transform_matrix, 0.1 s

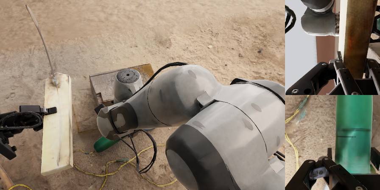R 474 -53 50, -3 9 -100, 93 37 0, 65. L 490 172 249, 6 -100 0, -1 0 -100, 31. Camera 59 -30 963, 52 -12 -85, -22 -98 0
right matrix: -0.365 0.931 -0.029 0.474 0.927 0.366 0.087 -0.053 0.092 0.005 -0.996 0.050; gripper: 0.065
left matrix: -0.998 -0.011 0.056 0.490 -0.056 0.003 -0.998 0.172 0.010 -1.000 -0.003 0.249; gripper: 0.031

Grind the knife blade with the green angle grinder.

right matrix: -0.358 0.934 -0.019 0.476 0.929 0.358 0.090 -0.053 0.091 0.015 -0.996 0.048; gripper: 0.025
left matrix: -0.998 -0.002 0.066 0.491 -0.066 -0.022 -0.998 0.171 0.003 -1.000 0.022 0.254; gripper: 0.000
